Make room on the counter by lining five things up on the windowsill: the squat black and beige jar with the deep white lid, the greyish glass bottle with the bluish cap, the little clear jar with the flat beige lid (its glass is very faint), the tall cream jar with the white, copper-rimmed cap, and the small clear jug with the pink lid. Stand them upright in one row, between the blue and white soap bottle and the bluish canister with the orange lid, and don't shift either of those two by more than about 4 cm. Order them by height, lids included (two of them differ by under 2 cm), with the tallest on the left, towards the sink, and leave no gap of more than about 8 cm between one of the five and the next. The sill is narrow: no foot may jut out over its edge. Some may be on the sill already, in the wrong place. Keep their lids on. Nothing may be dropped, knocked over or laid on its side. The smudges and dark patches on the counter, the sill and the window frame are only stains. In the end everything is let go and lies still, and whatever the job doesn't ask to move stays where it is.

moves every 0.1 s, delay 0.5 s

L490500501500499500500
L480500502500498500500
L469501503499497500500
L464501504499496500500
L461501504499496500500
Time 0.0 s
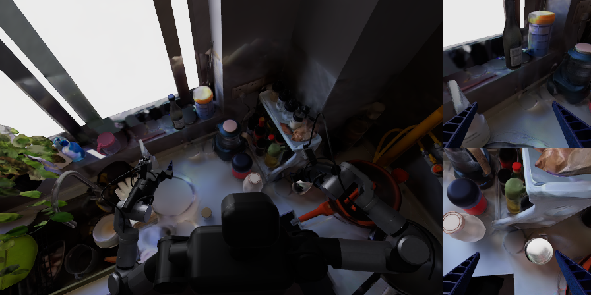C561 R581758368480581556593498536103e632701279 L423759383519527594598501480103e405765257

L462501503498496500500
L461501503498496500500
L463500504498496500500
L462500504499495500500
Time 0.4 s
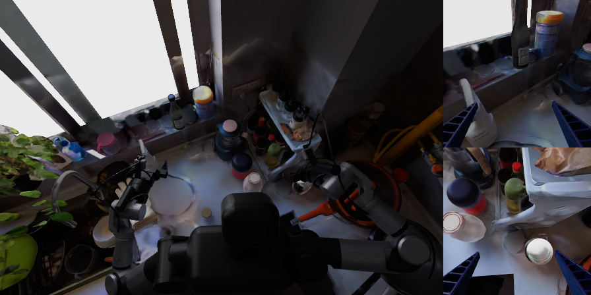C561 R581758368480581556593498536103e632701279 L412759384516528595599501483103e403762258

L463499504499496500500
L463500504498495500500
L462499504499495500500
L463500503499495500500
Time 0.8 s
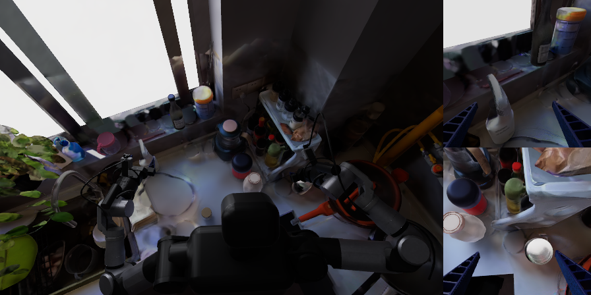C561 R581758368480581556593498536103e632701279 L398760385512531594599500488103e400759259

L462500503498495500500
L464499504498495500500
L463499504498494500500
L479499502499497500500
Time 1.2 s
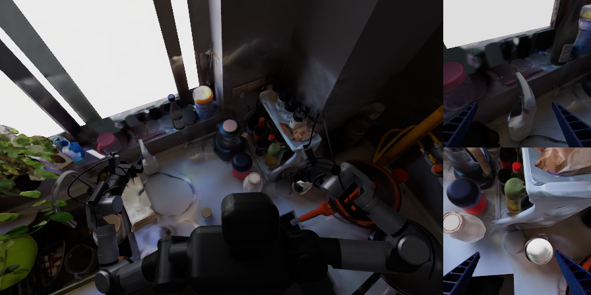C561 R581758368480581556593498536103e632701279 L384760387506532594600501494103e397755262

L483500502499498499500
L479501502499497499500
L478501502499496500500
L484501502
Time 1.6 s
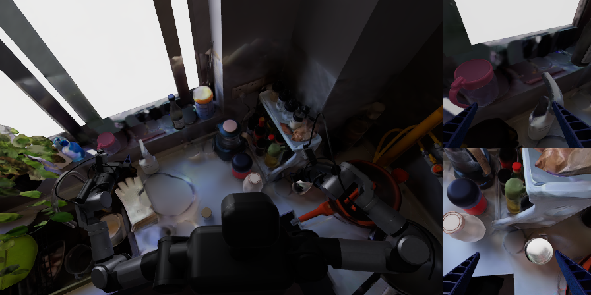C561 R581758368480581556593498536103e632701279 L367760389498535594600501502103e394752266

L487500502499498500500
L489500502
L493501502
L494501501500499500500
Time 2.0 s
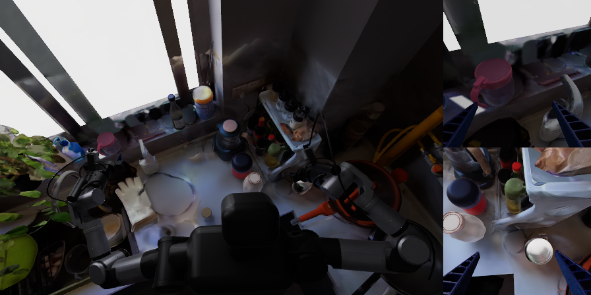C561 R581758368480581556593498536103e632701279 L360760389495536593600500506103e393750268

L494501501
L493500501500499500500
L493500501499498500500
L495500501
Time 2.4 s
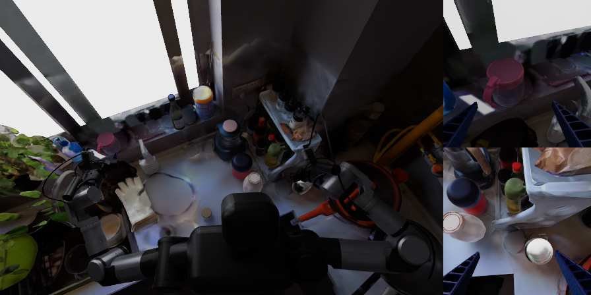C561 R581758368480581556593498536103e632701279 L355760390493537593600500508103e392748270

hold
hold
hold
hold
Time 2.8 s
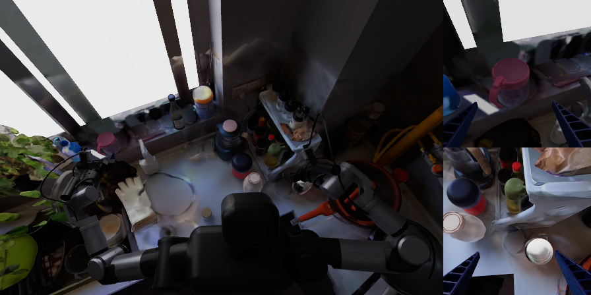C561 R581758368480581556593498536103e632701279 L353760390491538592600500510103e392748271

L499504511500502500500
L497508520500503500500
L494512527500504499500
L492513531500505499500
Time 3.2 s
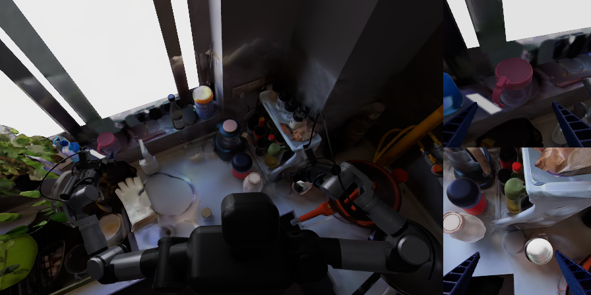C561 R581758368480581556593498536103e632701279 L352760390490538592599500510103e392747274

L492514532500505498500
L495513530
L498512529
L501511524
L501508519
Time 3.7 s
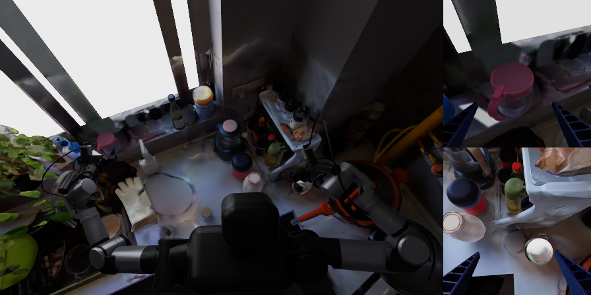C561 R581758368480581556593498536103e632701279 L350764401497538593600501503103e393745284

L500506511
L501504505
L501503502500500500460
L501502501500500500460
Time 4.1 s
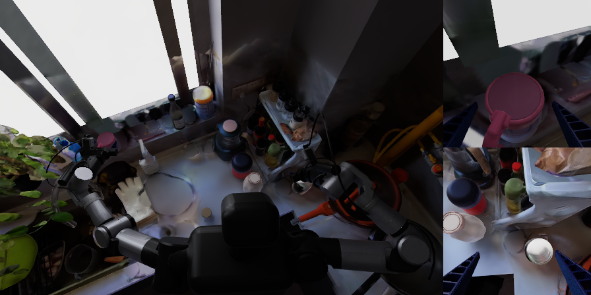C561 R581758368480581556593498536103e632701279 L349769412499538593600500501103e396741300

L501501501500500500469
L501501500500500500477
L501501500500500500477
L500501500500500500477
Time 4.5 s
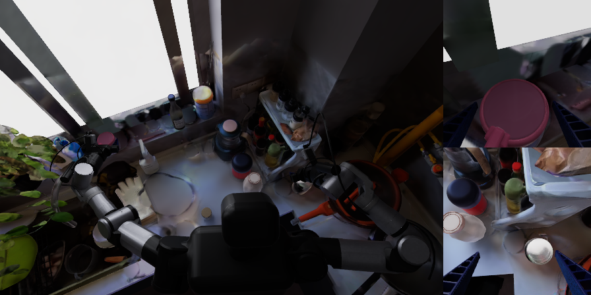C561 R581758368480581556593498536103e632701279 L349770415499537593600500501086e398738305

L500491500
L500480500
L499475500
L499476500
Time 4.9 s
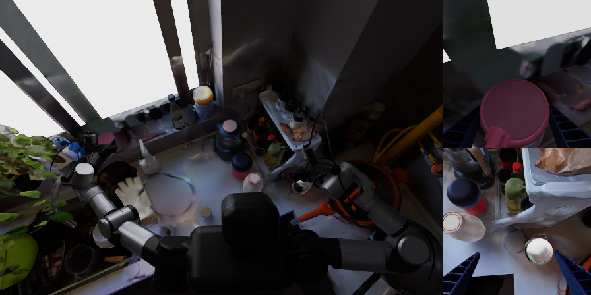C561 R581758368480581556593498536103e632701279 L349770415499537593600500501082e398738305

L500487500
L499493500
L499497500
L499497500
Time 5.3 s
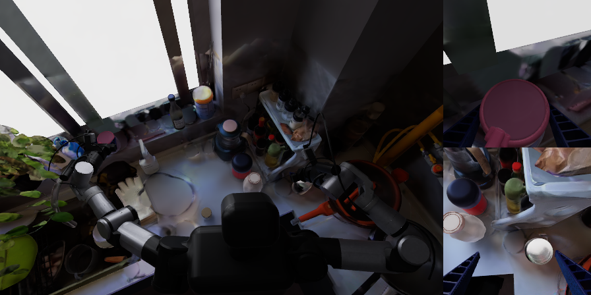C561 R581758368480581556593498536103e632701279 L349764415499538593600499501082e397737304

L499496501
L499496501
L500497500
L500498500
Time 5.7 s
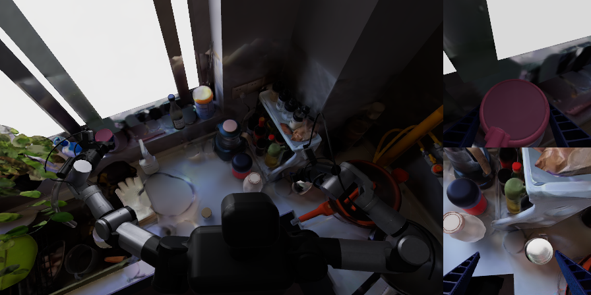C561 R581758368480581556593498536103e632701279 L349763415499538592600500501082e396736304

hold
hold
hold
hold
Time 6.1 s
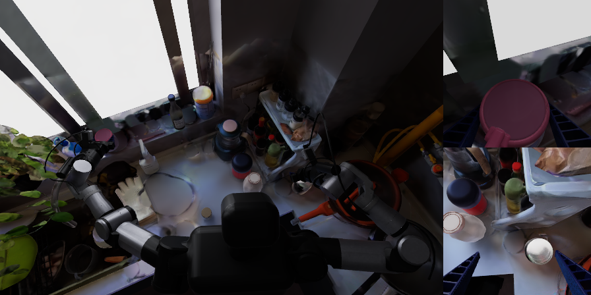C561 R581758368480581556593498536103e632701279 L350762415499538593600500501082e396736304

hold
L509499506
L518498513
L527501519
